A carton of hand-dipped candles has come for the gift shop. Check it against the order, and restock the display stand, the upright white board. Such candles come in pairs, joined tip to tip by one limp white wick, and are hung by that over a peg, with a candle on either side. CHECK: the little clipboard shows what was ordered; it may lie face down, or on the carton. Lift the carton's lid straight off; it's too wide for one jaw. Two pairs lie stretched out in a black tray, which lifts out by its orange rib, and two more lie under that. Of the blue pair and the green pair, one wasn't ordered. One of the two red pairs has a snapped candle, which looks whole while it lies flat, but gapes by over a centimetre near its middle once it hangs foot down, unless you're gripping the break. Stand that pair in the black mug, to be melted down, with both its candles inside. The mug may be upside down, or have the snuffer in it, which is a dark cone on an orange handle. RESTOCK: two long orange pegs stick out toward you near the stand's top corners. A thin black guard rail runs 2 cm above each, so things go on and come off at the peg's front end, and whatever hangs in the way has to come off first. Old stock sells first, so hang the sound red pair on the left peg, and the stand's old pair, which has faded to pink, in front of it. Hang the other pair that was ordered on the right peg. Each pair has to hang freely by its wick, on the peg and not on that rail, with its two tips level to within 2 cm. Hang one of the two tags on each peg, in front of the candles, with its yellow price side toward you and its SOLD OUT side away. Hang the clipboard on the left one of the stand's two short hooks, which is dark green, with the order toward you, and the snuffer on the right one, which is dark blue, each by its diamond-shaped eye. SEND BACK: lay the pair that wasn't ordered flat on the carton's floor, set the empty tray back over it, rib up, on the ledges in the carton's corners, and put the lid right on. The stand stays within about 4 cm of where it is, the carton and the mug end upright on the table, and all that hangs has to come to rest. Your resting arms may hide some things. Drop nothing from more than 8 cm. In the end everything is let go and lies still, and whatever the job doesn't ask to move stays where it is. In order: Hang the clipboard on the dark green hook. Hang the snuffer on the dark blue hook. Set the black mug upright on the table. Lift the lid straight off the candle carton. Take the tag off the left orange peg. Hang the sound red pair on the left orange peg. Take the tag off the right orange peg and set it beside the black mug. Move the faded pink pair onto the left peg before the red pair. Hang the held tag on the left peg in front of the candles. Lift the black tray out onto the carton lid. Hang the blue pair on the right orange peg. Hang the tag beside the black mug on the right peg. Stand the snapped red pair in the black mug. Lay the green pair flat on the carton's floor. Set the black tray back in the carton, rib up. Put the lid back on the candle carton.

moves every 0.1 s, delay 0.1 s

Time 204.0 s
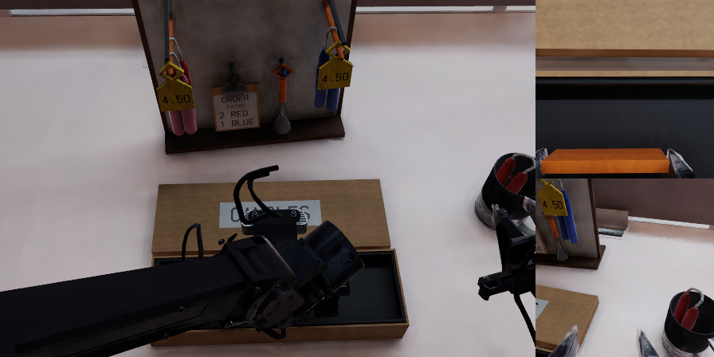C555 R563630329476529593597501525046 L500672326500590544600498503077

R491519511490488485500 L499493498
R488525514487483481500 L498483495
R486528515485479479500 L498474492
R484530515484475479500 L495473493498504501500
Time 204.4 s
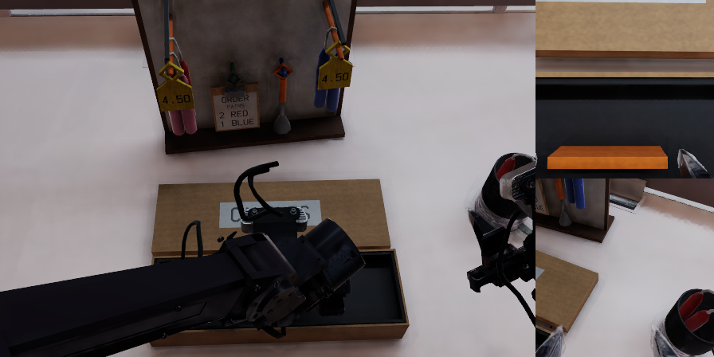C555 R561636335470547583591488540056 L500669326500590545600499503085

R484531514485473480500 L491477495495507503500
R484532514485472483500 L483486502491515506500
R484532514485470485500 L476492508488521507500
R483532514486468488500 L469494514485529507500
